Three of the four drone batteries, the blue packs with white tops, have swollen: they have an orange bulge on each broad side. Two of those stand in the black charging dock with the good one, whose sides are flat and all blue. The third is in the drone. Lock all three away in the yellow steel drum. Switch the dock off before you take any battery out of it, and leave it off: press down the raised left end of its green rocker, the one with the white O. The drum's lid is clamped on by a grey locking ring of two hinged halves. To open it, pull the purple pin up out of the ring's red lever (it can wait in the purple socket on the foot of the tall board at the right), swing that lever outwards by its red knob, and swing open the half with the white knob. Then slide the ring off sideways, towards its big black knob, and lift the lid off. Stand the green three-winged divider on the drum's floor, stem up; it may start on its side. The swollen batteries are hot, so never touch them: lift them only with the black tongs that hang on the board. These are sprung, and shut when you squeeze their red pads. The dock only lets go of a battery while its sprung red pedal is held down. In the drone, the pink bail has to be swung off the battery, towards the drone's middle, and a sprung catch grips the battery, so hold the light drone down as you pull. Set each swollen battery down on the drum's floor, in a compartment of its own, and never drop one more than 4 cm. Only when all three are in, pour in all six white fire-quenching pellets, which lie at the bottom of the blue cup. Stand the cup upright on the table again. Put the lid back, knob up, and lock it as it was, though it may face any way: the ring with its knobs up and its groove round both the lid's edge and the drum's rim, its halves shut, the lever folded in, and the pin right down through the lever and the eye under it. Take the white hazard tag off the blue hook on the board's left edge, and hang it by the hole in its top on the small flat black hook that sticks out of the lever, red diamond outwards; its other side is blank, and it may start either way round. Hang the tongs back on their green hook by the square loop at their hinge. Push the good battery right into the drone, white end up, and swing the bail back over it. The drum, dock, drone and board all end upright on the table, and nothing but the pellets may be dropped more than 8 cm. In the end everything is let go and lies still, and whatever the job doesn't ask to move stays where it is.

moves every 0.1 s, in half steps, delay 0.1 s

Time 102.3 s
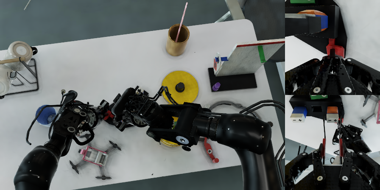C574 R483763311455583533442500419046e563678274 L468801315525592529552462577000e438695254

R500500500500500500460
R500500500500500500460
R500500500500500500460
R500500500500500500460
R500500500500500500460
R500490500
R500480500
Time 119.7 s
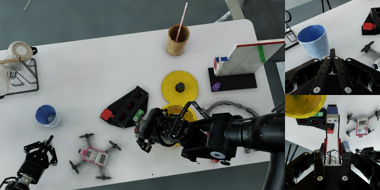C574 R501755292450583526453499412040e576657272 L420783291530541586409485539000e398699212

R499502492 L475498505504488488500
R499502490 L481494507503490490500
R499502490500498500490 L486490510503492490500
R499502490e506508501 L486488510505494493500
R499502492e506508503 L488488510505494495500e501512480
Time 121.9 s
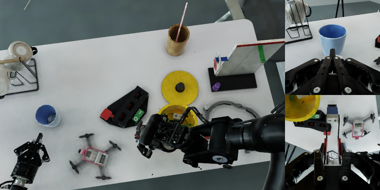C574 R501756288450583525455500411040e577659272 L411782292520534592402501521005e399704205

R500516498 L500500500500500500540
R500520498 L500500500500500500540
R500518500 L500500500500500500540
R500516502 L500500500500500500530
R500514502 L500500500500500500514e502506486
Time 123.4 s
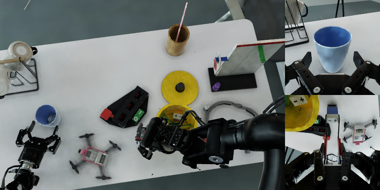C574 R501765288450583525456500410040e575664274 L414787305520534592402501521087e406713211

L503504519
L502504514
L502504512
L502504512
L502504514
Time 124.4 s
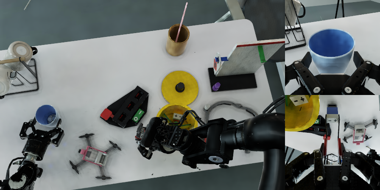C574 R501765288450583525456500410040e575664274 L416789312520534592402500521087e411716216

hold
hold
L498504498
hold
hold
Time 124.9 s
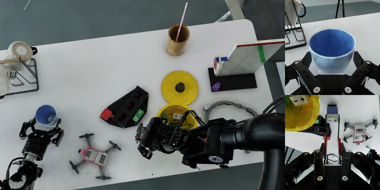C574 R501765288450583525456500410040e575664274 L415789312520534592402501521087e411717216

hold
hold
R500500500500500500514
hold
hold
R500500498500500500490
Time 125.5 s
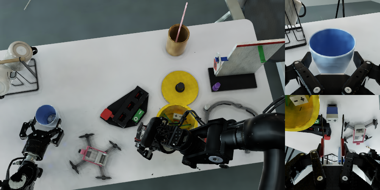C574 R501765288450583525456500410054e574664274 L415790312520534592402501521087e411717216

R493500503497500493488
R485502504492500485491
R481500507492500485500
R481500505494498487500
R485500504494500487500
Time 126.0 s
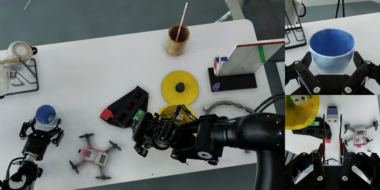C574 R499765289458588521455500411047e569663273 L415790312520534592402501521087e411717216

R486500502495500489507
R488502502495498489500
R488502502494500489500
R485502504495500491500e482516501
R486502502495500491500e484520502
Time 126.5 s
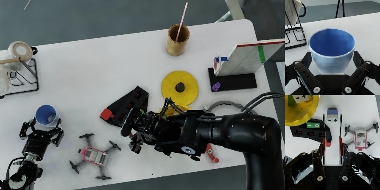C574 R496765291468593517455500411047e561663273 L415790312520534592402501521087e411717216

R496506499495502493500
hold
R501502496
R501502496
hold
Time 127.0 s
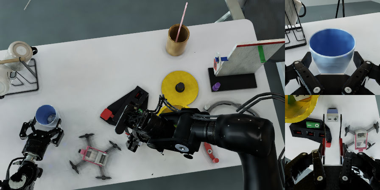C574 R495766291471595515455500411047e559665273 L415790312520534592402501521087e411717216

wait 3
R500500500500500500490
hold
R500500500500500500460
R500500500500500500460
R500500500500500500460
R500500500500500500460
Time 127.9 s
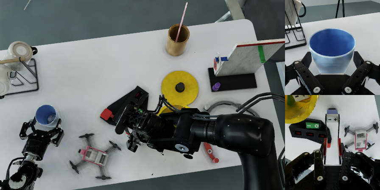C574 R495766291471595515455500411040e560665273 L415790312520534592402501521087e411717216

R500500500500500500460
R500480500
R500460500
R499448504
R501446504
R488456486505496509490e526484500
R476464470510494518490e532494503
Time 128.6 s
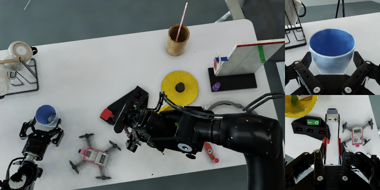C574 R494756290470594515455500411040e562659272 L415790312520534592402501521087e411717216

R471482451507494521490
R469490447509492522490
R471494449509492522490
R474494454507494519490
R479496461506494515490
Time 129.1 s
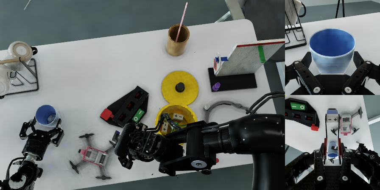C574 R486752278452585520461499408040e566660273 L415790312520534592402501521087e411717216

R481496465504494513490
R484498471505496511490
R485498476505496511490e484492496
R489498478503498508490e482488495
R490496482503496507490
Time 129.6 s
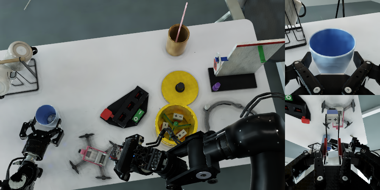C574 R481751271442578522464499407040e565662273 L415790312520534592402501521087e411717216

R492498487503498505490
R494500489501498504490
R492498487501498504490
R494498487501498504490e484490496
R494498487503498507490e483488493
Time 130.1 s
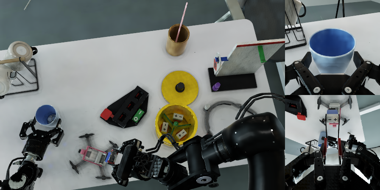C574 R479750268438575522466499406040e563662273 L415790312520534592402501521087e411717216

R494498489503498505490
R497500493
R498498498
hold
hold
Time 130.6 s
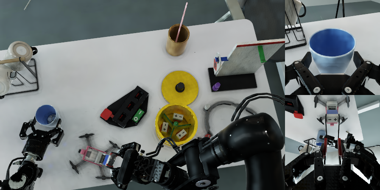C574 R478750266436574522467499406040e560661272 L415790312520534592402501521087e411717216

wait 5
R496502501
R493504503500498498490
R492512503
R492518503
R493524503
R493524503
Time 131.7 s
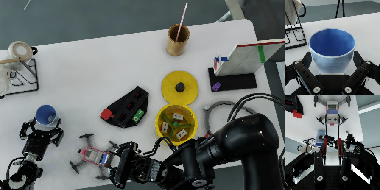C574 R476752267436574522468500405040e558662272 L415790312520534592402501521087e411717216

R493522503e482510497
R492522501e482512497
R493518503
R496516501
R496516501
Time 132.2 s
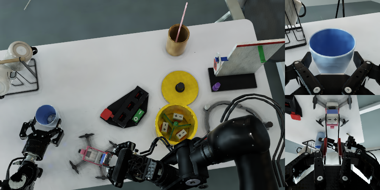C574 R474757267436574522468500405040e555665272 L415790312520534592402501521087e411717216

R494516501
R496514501
R496514501
R498514502
R500514500e505522505
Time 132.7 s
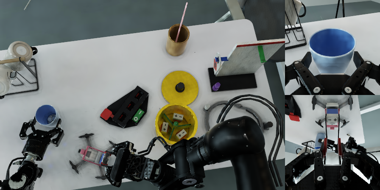C574 R473760268436574522468500405040e554668272 L415790312520534592402501521087e411717216

R502510500e507518505
R502506500
hold
hold
hold
R502502500
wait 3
R502502500500500500514 L500500500500500500460
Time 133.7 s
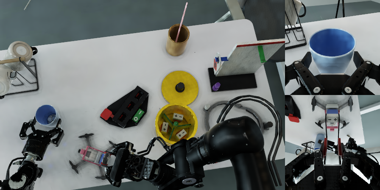C574 R473761268436574522468500405040e554670272 L415790312520534592402501521087e411717216

L500500500500500500460
L500500500500500500460
R500498500502500500490 L500500500500500500460
R500498500502500500488 L500500500500500500460
R498498500500500500491
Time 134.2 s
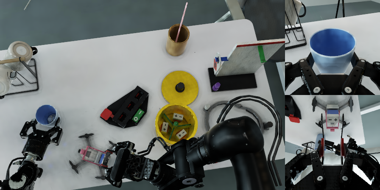C574 R473762268436574522467500406050e554670272 L415790312520534592402501521074e411717216

R498500500
hold
hold
R510476497500500500507
R521452493
R534442503500504500500 L500478500
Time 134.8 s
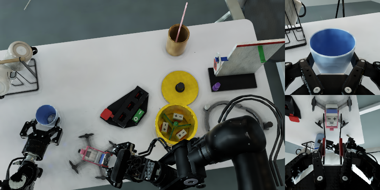C574 R474758267436574522468500405047e556668272 L415790312520534592402501521074e410716215

R543444510500508500500 L500456500
R551458524500512500500 L500438502502502502490
R558470533500514500500 L503434505503504505490
R561476537500516498500e542454488 L525448506507508509490
R559474537500518498500e537448483 L544466506508512511490
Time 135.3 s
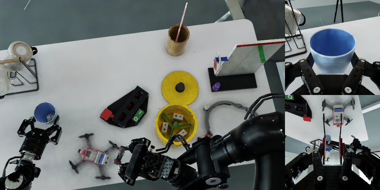C574 R486748271439575527459499409047e568658272 L418779312521534592403499523074e403708214

R555472536500516500500 L555476508510514512490
R558476535500516500500 L555480510510514514490
R562480535498516500500 L561482509510516514490
R562482535498516500500e544462476 L561482509510516512490
R563484537500516500500e538462473 L559482509510516512490
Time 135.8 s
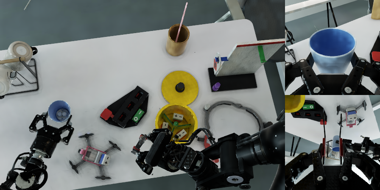C574 R502743279444576534447499415047e580649268 L432774313529530591408484535074e403706216

R559482537502514498500 L561484509510516514490
R560486535500516500500 L561484509510514514490
R562488535498518500500 L562484507510514512490
R564492535498518500500 L562484507508516511490
R562492535498516500500 L561484509508516513490
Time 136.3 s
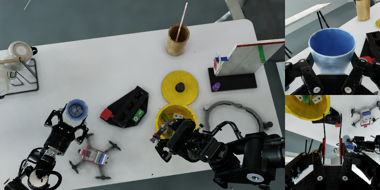C574 R518740288450576541435499424047e591643262 L447771314538527589416469545074e405707220

R562496533498516500500 L561482509510516514490
R561494539500516500500 L562482507510516512490
R563496537500516500500 L562484507510514512490
R563496537500518500500 L561484509510514512490
R562498535498518500500 L564484507508516511490
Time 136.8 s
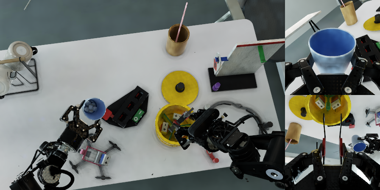C574 R534739296457577547426499433047e602643255 L462768315547525585428455553074e408707225

R562498535500516500500 L561482509510516514490
R563498537500516500500 L562480507510516514490
R564500535498516500500 L562482507510516514490
R563500537500516500500 L562482507510516512490e516506514
R564500535500518500500 L562482507510514512490e518506515
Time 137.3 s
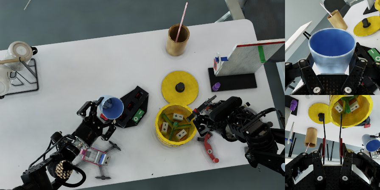C574 R550739305464578551417499444047e610645249 L477765317555525579443441558074e412707230

R564504535498518500500 L560488505508514513490
R562506535498516500500 L564484505508516513490
R562512533500516500500 L564480507510516512490
R562518531498516498500 L564482505510518512490
R562524531498518498500 L562484505510516514490
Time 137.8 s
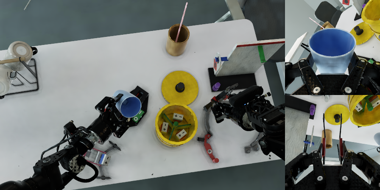C574 R565741314473579555410499456047e614647247 L493762318562527573459431560074e417707236

R560526531498516500500 L562482507510516514490
R559532529498516500500 L564482505510516514490
R559534529498518498500 L562484507510516514490
R555540524496516499500 L560484505508516511490
R553542526498514500500e499528518 L556484506508514511490
